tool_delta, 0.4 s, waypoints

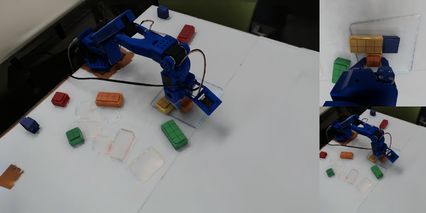R 2 516 392, 3 100 0, 67 -2 75, 30. Camera 536, -9 80 59, 99 11 0

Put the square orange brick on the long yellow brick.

R499500501500499500513
